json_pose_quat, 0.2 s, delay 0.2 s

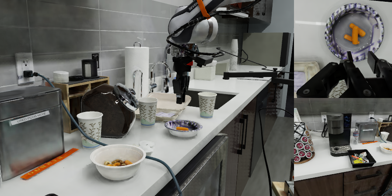R 432 -421 137, 1 -1 -100, 28 96 0, 32. Camera 380 620 372, 17 -96 -21, -98 -18 0
{"arm": {"position": [0.432, -0.421, 0.137], "rotation": [0.008, 0.140, 0.990, -0.004], "gripper": 0.032}}

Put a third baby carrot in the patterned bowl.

{"arm": {"position": [0.425, -0.416, 0.139], "rotation": [-0.002, 0.141, 0.990, 0.001]}}
